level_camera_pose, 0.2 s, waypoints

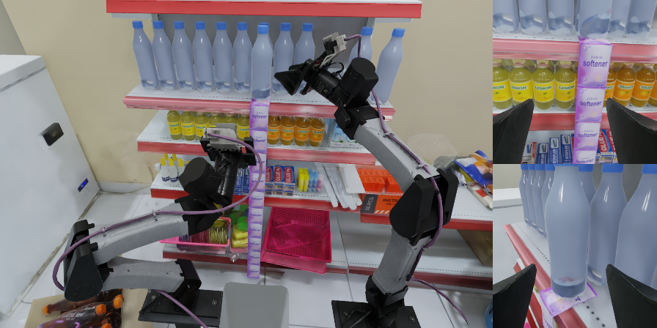R 112 260 766, -73 -36 58, 62 1 78, 72. L -28 394 630, 14 -38 91, 98 -6 -18, 74. Camera 1228, 0 61 80, 100 0 0
R528565442427464558562501578072 L493599407514462591598494482074

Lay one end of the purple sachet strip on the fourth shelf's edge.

R530565438426464556560501580072 L492604406515466593599499484074
